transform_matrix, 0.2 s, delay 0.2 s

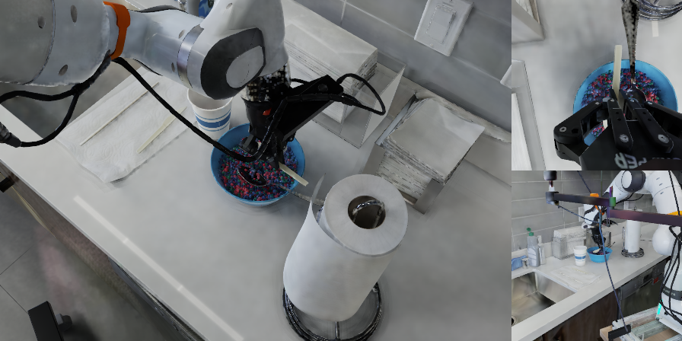R 696 -21 76, 3 -27 -96, -98 -22 3, 11. Camera 417 -410 825, 27 44 -85, 86 -51 1
matrix: 0.218 -0.976 0.030 0.696 -0.938 -0.218 -0.268 -0.021 0.268 0.030 -0.963 0.076; gripper: 0.011

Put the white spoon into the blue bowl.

matrix: 0.212 -0.975 0.066 0.712 -0.929 -0.222 -0.297 -0.021 0.304 0.001 -0.953 0.069; gripper: 0.000
